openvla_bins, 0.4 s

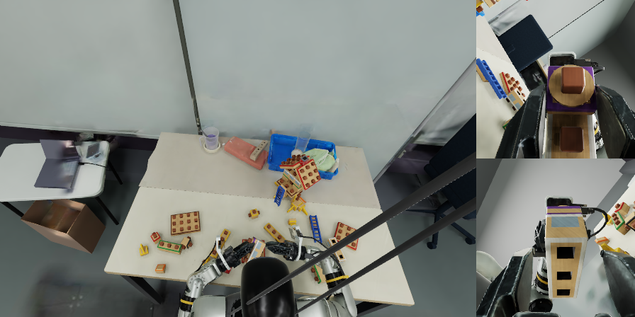R 108 311 844, -97 -21 -8, -10 11 99, 48. L 45 300 837, 84 -52 17, 12 -13 -99, 31. Camera 1016, 3 -66 -75

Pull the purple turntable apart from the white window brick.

119 126 127 128 128 128 146 128 128 128 128 128 128 0
